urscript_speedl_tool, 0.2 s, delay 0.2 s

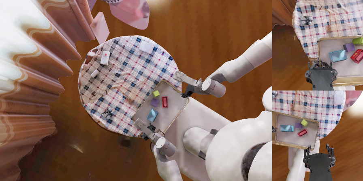R 255 1264 152, -28 95 13, 40 -1 92, 70. L 43 1358 -72, -36 89 28, 61 0 79, 3. Camera 1423, -1 99 11, 100 1 0

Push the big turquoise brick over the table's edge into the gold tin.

speedl(in_tool([-0.002, -0.005, 0.000, 0.00, 0.00, 0.00]), a=5) # right
rq_move(1) # right
speedl(in_tool([0.105, 0.007, 0.067, 0.00, -0.03, 0.01]), a=5) # left
rq_move(255) # left
